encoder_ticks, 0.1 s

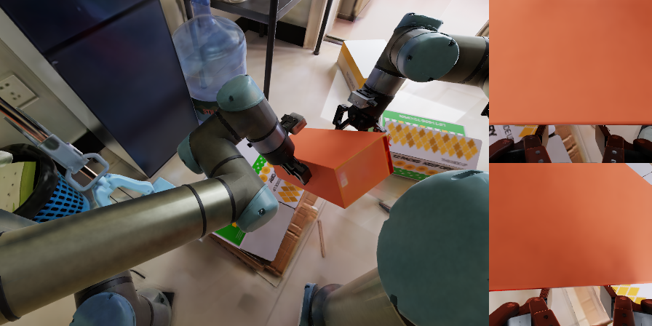R joints 75 -82 93 -80 -82 37, 469 -256 233, -30 24 -92, 79 61 -10, 57. L joints 36 -89 115 -140 -109 171, 360 -114 230, -4 -50 -87, -74 -57 36, 56. Camera 65 -7 761, 53 7 -85, 6 -100 -4
2896,1113,3109,1134,1116,2472,57,2456,1035,3357,456,807,3992,56

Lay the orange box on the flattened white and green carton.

2874,1068,3180,1059,1185,2496,56,2470,1035,3345,497,843,4098,56
